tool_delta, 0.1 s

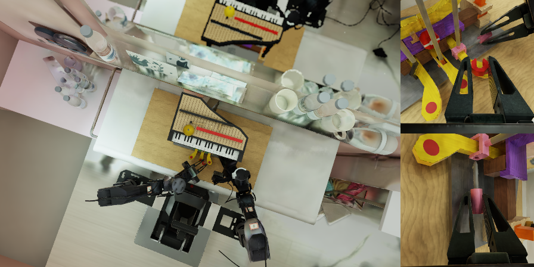R 103 1185 -41, -47 55 69, 19 -70 69, 12. L 15 1140 -70, 78 35 51, 55 -2 -83, 16. Camera 1296, 0 100 6, 100 0 0

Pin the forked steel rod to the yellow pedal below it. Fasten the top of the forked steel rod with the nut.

R501501501500500500488 L500500500500500500484
